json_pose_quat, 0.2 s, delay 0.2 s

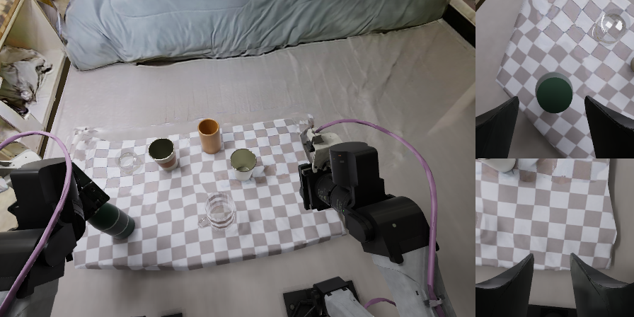R 246 -222 213, 67 7 -74, 11 -99 0, 37. L 282 301 250, 62 48 -62, 61 -79 1, 70. Camera 57 -17 755, 48 -8 -87, -16 -99 0
{"right": {"position": [0.246, -0.222, 0.213], "rotation": [0.019, -0.932, -0.050, -0.359], "gripper": 0.037}, "left": {"position": [0.282, 0.301, 0.250], "rotation": [0.138, -0.850, -0.294, -0.415], "gripper": 0.070}}

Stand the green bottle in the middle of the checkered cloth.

{"right": {"position": [0.247, -0.222, 0.215], "rotation": [0.019, -0.931, -0.050, -0.361], "gripper": 0.038}, "left": {"position": [0.292, 0.306, 0.230], "rotation": [0.132, -0.863, -0.272, -0.406]}}
